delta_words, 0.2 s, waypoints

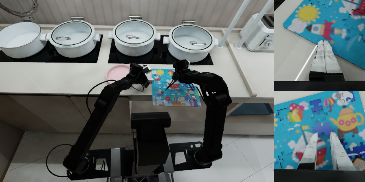R 292 759 607, 21 74 63, 95 0 -31, 24. L 109 794 610, 76 50 40, 46 1 -89, 0. Camera 809, 0 84 55, 100 0 0

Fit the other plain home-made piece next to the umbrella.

R left 2 down 8 away 29 ccw 12 close 5 L tipaway 0
